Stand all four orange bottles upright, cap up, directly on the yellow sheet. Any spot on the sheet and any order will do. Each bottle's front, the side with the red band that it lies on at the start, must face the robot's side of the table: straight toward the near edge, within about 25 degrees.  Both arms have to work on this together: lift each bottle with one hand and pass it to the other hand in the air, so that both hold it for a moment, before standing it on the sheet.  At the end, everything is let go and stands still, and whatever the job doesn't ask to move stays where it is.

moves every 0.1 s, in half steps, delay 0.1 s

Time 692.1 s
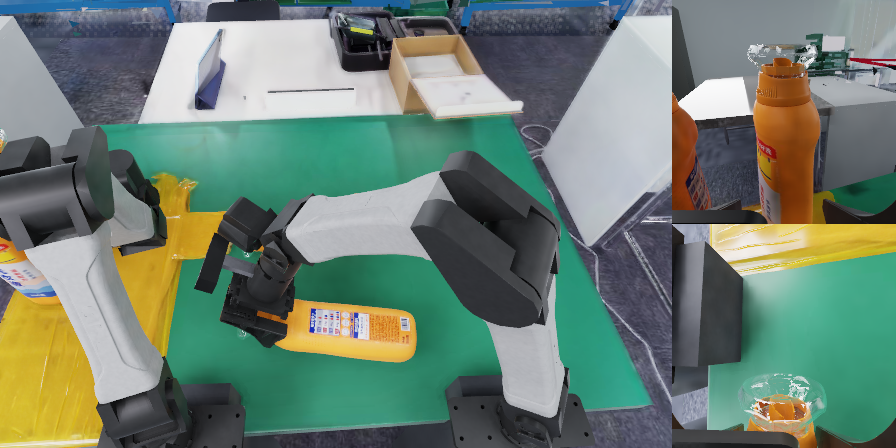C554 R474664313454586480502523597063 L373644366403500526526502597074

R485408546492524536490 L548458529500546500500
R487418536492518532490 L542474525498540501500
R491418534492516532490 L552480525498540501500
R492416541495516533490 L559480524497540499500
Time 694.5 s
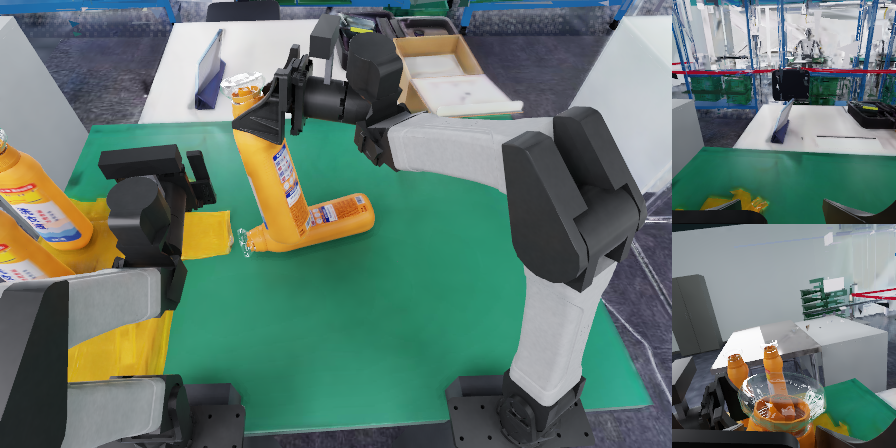C554 R465599371401493515514520597062 L436624366487502599599502513074

R527460521510492522490 L580518474496538502500
R525464517511492519490 L576522473496534502500
R526476515509492516490 L577522471495536502500
R523484514508492514490 L578522468495536502500
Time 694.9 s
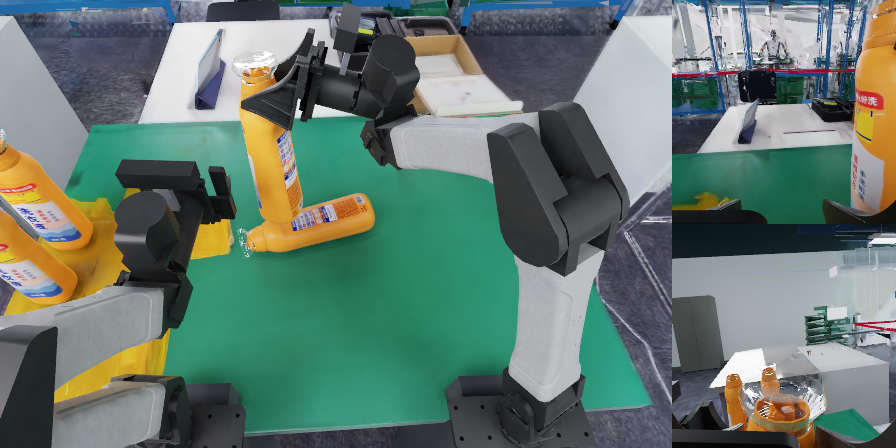C554 R468593375403478512509513599062 L448625362505502600600502495074

R522486510509492511490 L573520468496534502500
R517494508508494508490 L569520478496530502500
R514496507508494508490 L562524488495524502500
R511496504509496505490 L554520494495518502500
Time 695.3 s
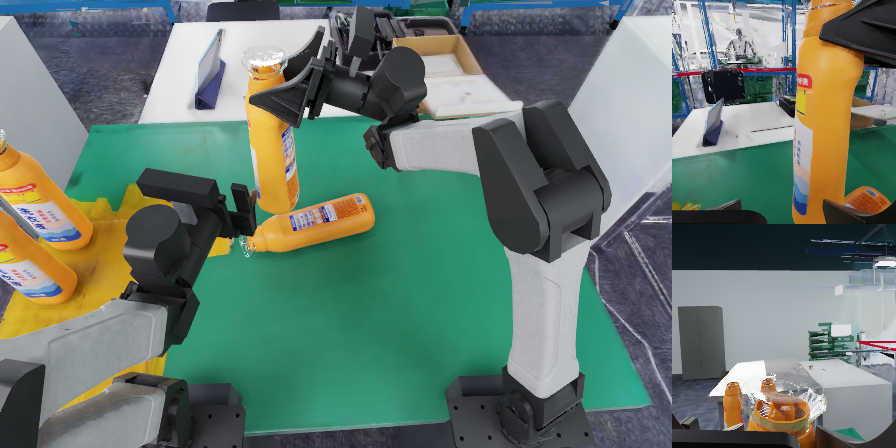C554 R470592377405470508506507600062 L460626357523502597597502477074

R509496505505496502490 L534520498495512502500
R507496506 L516518512495504502500
R504496505505498502490 L508516523
R504498505505498502490 L508512527
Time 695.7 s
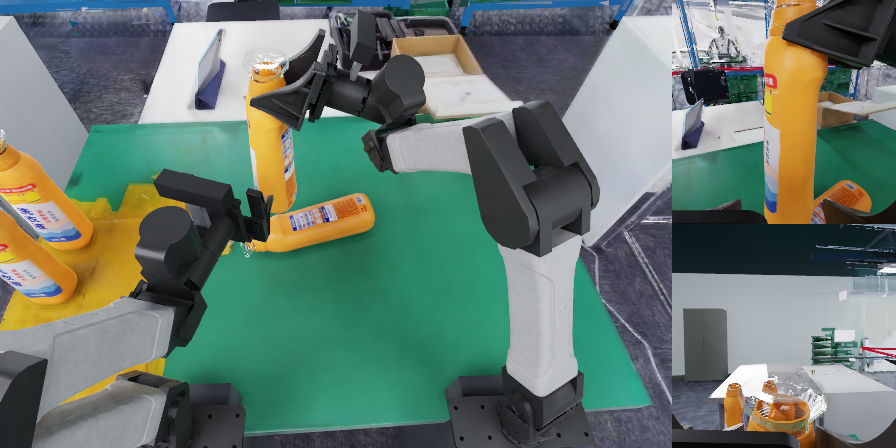C554 R470593377405468506504505600062 L466628357530504595595502470074

R502498505 L507500532
R502498505 L506488533
R503492503 L504486535
R504488500 L504488535
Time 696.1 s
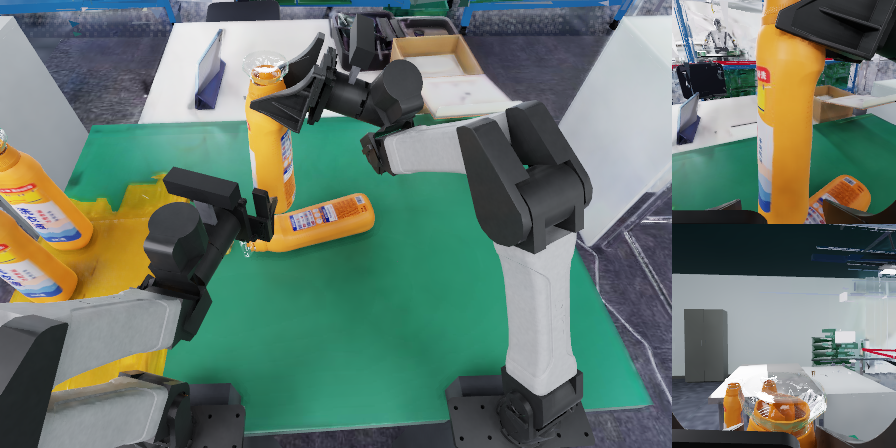C554 R469594377406467506504505600062 L467630359531506595595501469074

R504488500 L504490535
R504488500 L503490527
R504488500 L501490522
R504488500 L500490520
